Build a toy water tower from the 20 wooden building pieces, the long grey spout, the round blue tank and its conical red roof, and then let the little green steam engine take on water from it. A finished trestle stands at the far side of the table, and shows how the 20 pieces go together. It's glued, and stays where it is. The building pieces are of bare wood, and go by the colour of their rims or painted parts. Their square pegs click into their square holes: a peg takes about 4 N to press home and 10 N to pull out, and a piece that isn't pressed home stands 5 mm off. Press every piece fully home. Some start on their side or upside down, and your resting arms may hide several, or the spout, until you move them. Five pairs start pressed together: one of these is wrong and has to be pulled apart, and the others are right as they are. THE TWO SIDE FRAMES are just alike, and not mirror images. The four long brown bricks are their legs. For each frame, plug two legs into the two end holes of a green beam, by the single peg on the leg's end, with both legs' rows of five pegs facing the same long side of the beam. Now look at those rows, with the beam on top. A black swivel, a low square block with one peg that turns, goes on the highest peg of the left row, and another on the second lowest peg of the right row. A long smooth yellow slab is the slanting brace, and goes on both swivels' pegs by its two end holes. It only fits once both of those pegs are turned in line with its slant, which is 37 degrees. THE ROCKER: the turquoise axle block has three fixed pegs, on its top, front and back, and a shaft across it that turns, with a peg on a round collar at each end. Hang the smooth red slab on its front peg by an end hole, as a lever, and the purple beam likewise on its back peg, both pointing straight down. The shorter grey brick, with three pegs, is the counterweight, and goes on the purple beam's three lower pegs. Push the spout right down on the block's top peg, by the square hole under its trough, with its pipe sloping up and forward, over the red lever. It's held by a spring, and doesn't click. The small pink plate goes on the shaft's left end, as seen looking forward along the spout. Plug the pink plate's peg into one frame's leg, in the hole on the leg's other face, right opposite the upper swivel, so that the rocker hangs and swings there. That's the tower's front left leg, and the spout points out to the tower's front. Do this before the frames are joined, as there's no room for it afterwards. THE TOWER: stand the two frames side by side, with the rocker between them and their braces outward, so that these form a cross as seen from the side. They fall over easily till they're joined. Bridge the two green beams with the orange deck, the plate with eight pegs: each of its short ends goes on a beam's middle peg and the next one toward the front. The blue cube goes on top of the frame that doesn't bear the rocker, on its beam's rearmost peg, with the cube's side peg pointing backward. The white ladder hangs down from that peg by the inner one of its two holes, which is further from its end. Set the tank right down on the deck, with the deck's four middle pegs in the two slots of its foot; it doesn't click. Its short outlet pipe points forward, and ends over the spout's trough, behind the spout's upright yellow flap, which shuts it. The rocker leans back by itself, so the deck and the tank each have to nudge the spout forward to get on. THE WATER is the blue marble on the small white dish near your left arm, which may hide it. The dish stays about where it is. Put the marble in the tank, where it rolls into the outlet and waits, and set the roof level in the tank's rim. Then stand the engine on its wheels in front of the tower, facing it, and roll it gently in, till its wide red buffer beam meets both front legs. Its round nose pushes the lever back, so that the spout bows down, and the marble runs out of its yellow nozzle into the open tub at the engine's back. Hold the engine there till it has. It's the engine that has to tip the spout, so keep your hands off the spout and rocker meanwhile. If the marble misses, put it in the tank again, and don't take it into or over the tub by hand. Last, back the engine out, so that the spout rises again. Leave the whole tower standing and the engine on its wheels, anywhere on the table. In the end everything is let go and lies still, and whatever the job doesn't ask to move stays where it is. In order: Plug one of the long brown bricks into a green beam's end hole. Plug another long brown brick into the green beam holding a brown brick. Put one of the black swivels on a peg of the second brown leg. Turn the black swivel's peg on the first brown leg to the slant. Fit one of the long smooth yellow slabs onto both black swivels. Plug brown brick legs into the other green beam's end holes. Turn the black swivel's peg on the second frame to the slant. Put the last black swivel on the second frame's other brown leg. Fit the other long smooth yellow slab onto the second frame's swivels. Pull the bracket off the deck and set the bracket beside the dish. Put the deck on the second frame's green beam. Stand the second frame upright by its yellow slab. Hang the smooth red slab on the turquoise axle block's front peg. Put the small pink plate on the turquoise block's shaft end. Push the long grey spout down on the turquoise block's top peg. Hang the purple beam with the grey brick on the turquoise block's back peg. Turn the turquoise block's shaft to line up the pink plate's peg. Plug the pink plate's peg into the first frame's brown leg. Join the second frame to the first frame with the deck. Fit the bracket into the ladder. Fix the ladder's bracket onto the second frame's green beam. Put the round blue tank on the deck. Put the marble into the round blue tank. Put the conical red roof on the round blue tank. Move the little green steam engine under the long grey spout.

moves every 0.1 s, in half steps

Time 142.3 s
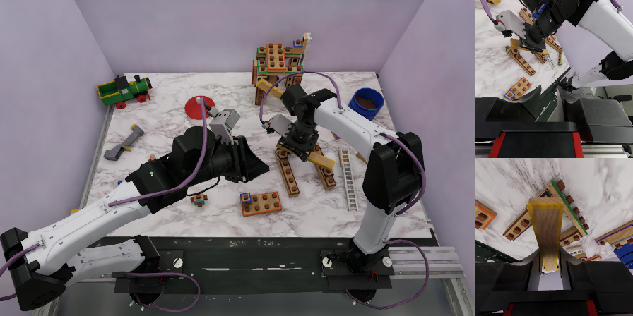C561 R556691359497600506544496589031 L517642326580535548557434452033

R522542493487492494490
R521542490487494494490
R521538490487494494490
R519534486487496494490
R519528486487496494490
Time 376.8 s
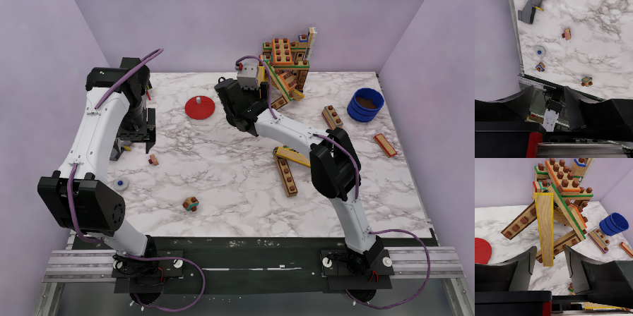C561 R519673407536529589593476471062 L429661347472595512595526516066

R494500491 L493496503508498498500
R494500494 L493496503508498498500
L496496502
hold
hold
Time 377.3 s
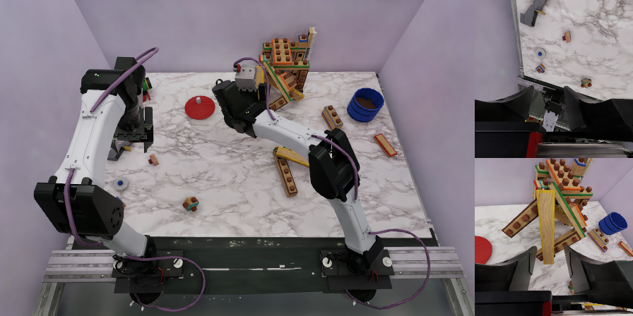C561 R518674406536528589592475471062 L428661347472595515595525518066

hold
hold
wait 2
R505508518496500502500
R509514533494502506500
R511516534492502504500
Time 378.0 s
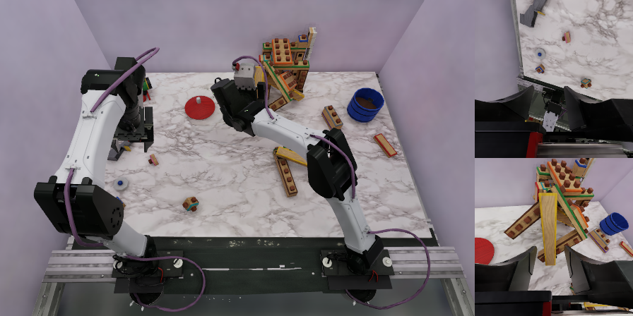C561 R517673408536528589592477470062 L428661347472595515595525518066

R514524533491500503500
R517526528491498503500
R511524527491496503500
R507520519493496503500
R505516518495496504500
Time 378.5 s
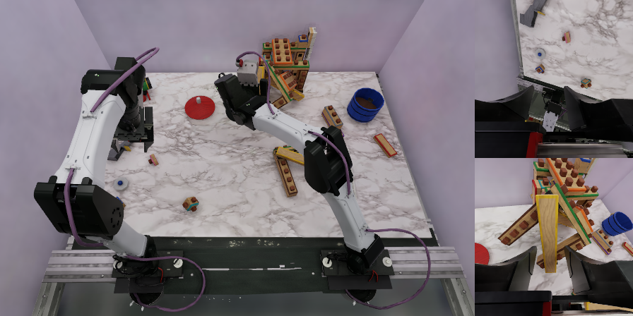C561 R520676412537531587592476469062 L428661347472595515595525518066

R506516516496496502500
R507516519
R509516523
R506512523
R504506519
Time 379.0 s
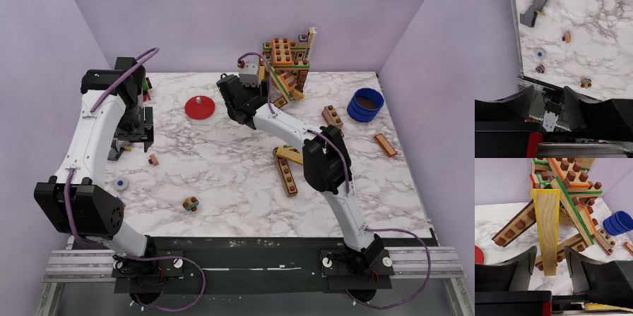C561 R521680414538533586592475469062 L428661347472595515595525518066

R499500516499496504500
R498496513501496506500
R497496512501496503500
R501500510
R501500510
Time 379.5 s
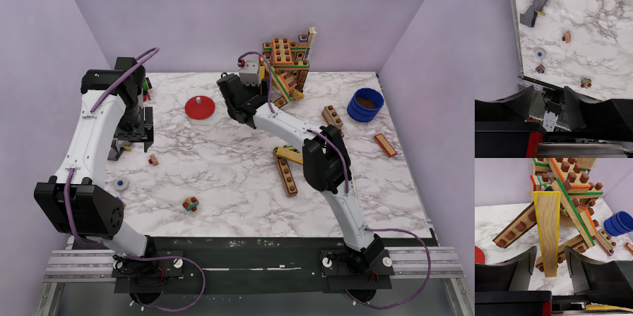C561 R521679415538533587592476469062 L428661347472595515595525518066

R501500510
R500500507
R499500504
hold
hold
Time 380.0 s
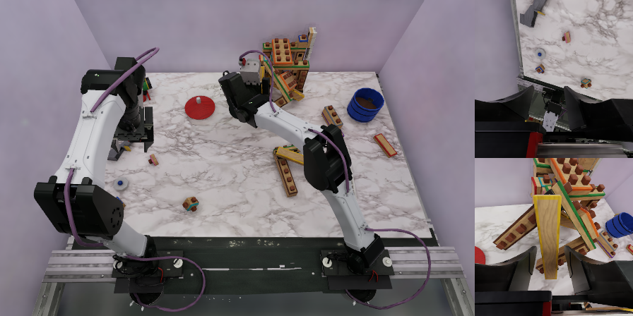C561 R521679416536533587593477471062 L428661347472595515595525518066

hold
R499502497500500500460
R499502497500500500460
R499502497500500500460
R499502497499500502470
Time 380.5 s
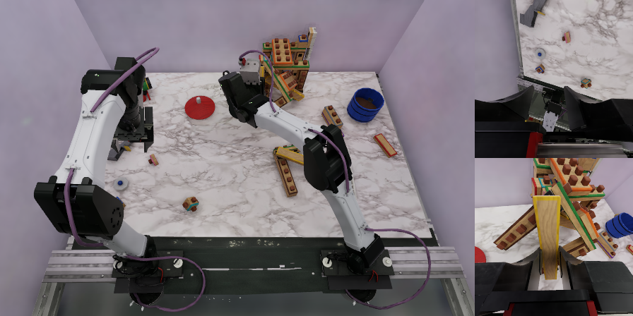C561 R521679416536533587593477470031 L428661347472595515595525518065

R499502497499500502470
R501502498500500500470
hold
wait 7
R499498490
R499490483
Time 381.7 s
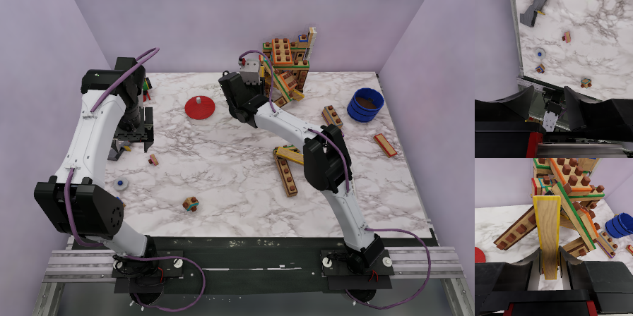C561 R521679416536532587593477470031 L428661347472595515595525518065

R501486477
R506482473
R505478467
R507474461
R506470458
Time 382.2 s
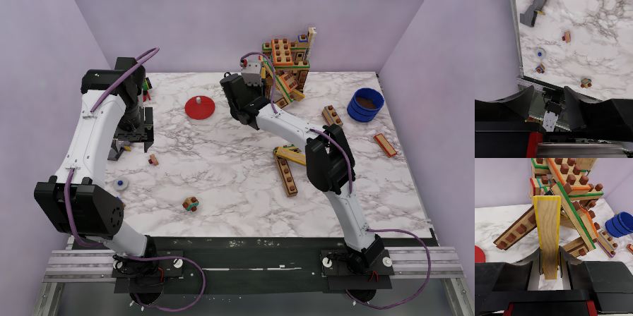C561 R522679414536532588593477471031 L428661347472595515595525518065

R505466456
R507460447
R507452440
R508446431
R507440428
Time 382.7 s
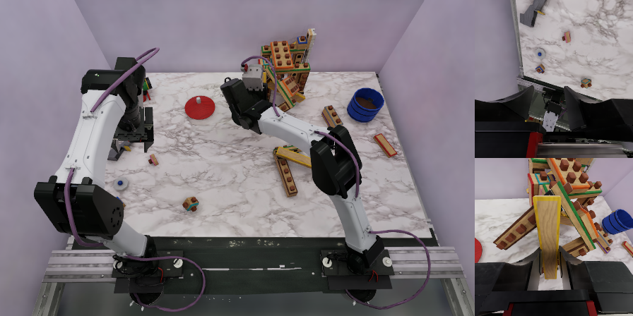C561 R523679408535535587593475473031 L428661347472595515595525518065

R508434431506504502490
R510430442509506504490
R510424456513506506490
R508422469514508507490
R508420474514508507490
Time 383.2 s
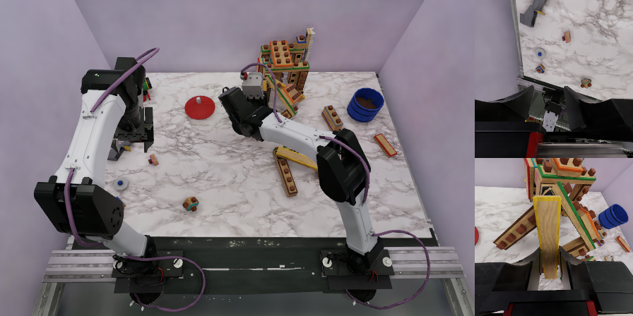C561 R523679399534538586593472475031 L428661347472595515595525518065

R509420475516508506490
R510418473516508506490
R510416471516508506490
R512414472517508504490
R512416474517508504490
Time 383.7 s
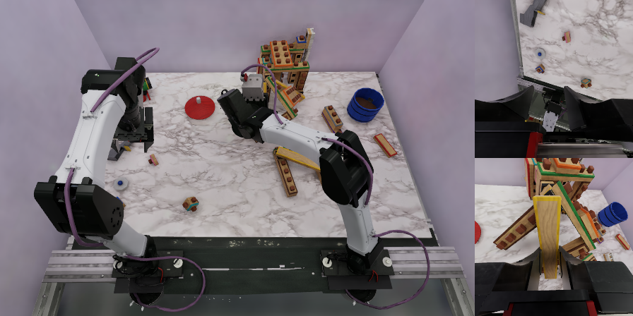C561 R523678396534539586593473476031 L428661347472595515595525518065

R515418481517508504490
R516420487517510504490
R516420491518510505490
R516422491519510503490
R514420493519510503490
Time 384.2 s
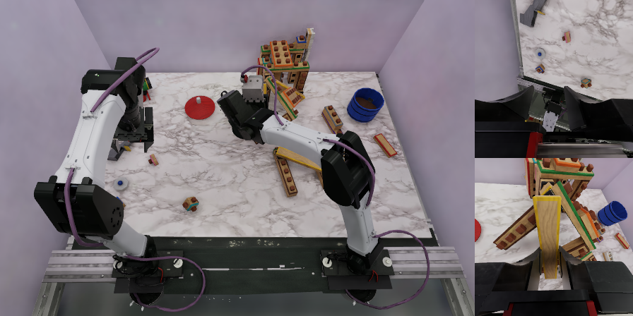C561 R523678395534539586593473476031 L428661347472595515595525518065

R514420493519510503490
R513420494519510503490
R514434497516510501490
R513460502512508501490
R508486503506506499490
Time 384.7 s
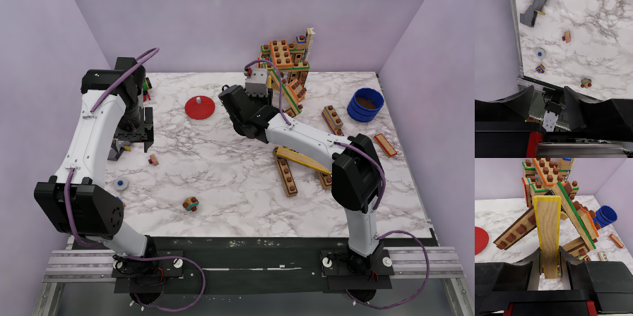C561 R524667394536533587593477471031 L428661347472595515595525518065

R501502506
R498504506
R497506505
R497506505
R497510505
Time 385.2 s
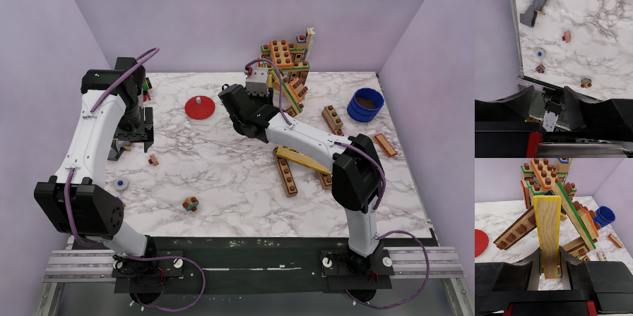C561 R525666394536532588593477470031 L428661347472595515595525518065

R498510503
R498512503
R498512503
R498512503
R499512502
R499514502
